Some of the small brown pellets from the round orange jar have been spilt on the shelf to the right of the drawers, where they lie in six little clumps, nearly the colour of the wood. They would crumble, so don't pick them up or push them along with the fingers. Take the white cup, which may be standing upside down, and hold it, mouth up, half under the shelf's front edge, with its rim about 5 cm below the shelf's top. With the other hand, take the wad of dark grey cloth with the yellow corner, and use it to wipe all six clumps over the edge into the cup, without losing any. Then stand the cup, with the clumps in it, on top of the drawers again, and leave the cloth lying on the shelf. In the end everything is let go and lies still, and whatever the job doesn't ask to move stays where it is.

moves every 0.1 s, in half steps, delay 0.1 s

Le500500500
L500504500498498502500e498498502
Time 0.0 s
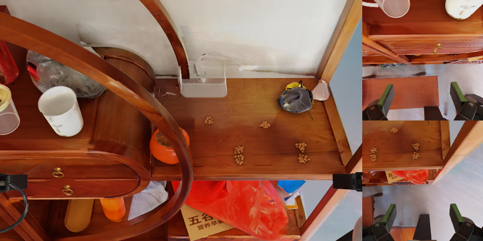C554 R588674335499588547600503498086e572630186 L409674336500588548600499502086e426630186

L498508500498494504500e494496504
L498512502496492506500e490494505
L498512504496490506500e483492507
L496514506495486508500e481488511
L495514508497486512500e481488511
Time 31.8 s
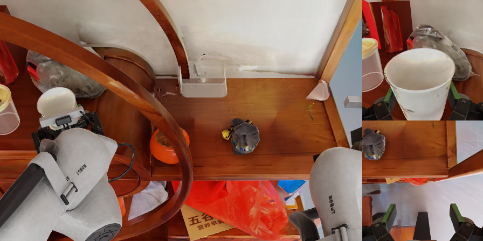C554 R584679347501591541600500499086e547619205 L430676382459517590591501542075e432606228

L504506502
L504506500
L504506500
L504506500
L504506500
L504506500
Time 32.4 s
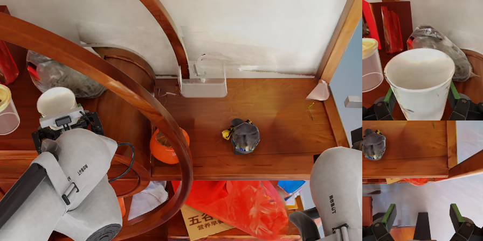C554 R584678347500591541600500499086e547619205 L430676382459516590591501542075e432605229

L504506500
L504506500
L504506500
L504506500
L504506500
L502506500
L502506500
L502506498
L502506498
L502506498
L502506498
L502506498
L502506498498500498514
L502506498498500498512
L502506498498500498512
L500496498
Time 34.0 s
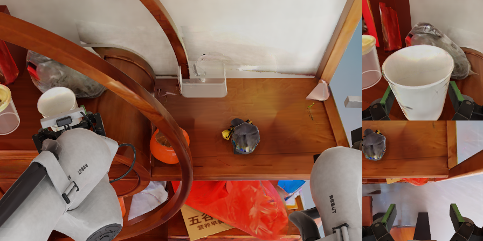C554 R584678347500591541600500499086e547619205 L430677382459518590591500541084e432605229

L505490490
L507490482
L513488465
L519486453
L526482448500496502500
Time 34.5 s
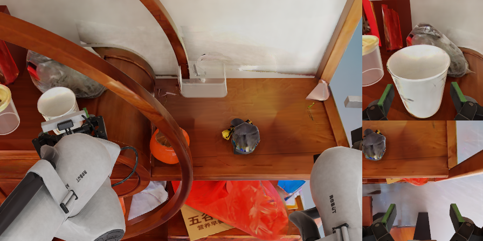C554 R584678347500591541600500499086e547619205 L433675378459518590591500542086e431607224

L526480450500492502500
L529474454500486500500
L533468454500482500500
L520480471500488500500
L505496490
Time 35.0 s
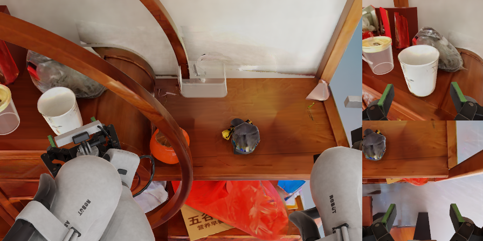C554 R584678347500591541600500499086e547619205 L440669366451517585587500550086e432612211

L492504503
hold
hold
hold
hold
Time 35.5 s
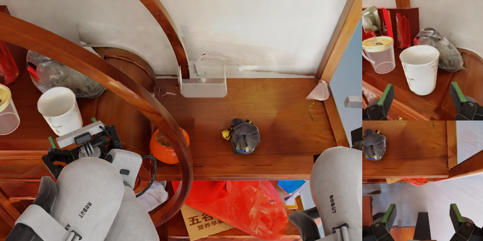C554 R584678347500591541600500499086e547619205 L440669366450518585586500551086e432612210

hold
hold
hold
hold
hold
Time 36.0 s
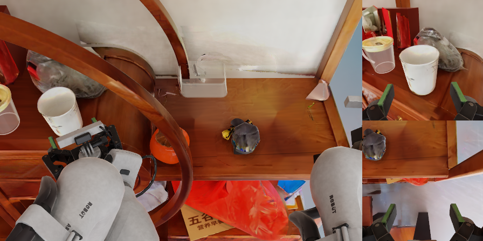C554 R584678347500591541600500499086e547619205 L440669366450518585586500551086e432612210

hold
hold
hold
hold
hold
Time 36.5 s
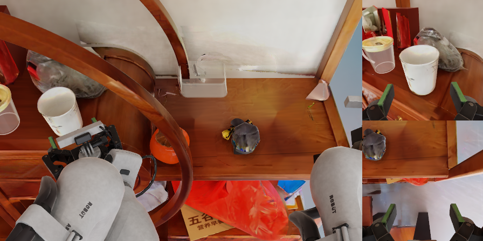C554 R584678347500591541600500499086e547619205 L440669366450518585586500551086e432612210

done
